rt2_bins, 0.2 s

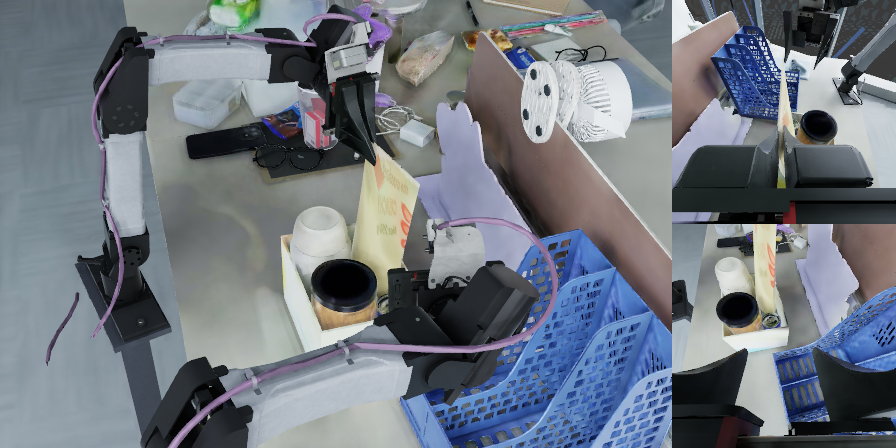R 292 -165 256, 39 88 -28, 92 -40 1, 87. L 353 91 308, -4 -100 -7, -100 4 1, 3. Camera -184 -772 1034, 37 67 -65, 88 -48 0

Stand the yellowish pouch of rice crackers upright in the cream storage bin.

0 128 128 128 128 128 128 0 127 128 128 128 128 128 255
